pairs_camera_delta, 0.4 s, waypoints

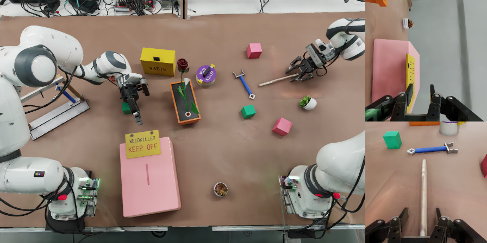R 583 -247 1178, -67 44 59, -30 -90 33, 52. L -196 -2 958, 35 88 -32, -2 -34 -94, 34. Camera 1045, 0 -34 -94

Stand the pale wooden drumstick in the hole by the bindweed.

R: position x=+0 y=-3 z=+3 rotation rx=-0.1 ry=-0.1 rz=+0.3 grip=+1 | L: position x=-1 y=+8 z=+9 rotation rx=+0.1 ry=+0.2 rz=+2.7 grip=+1
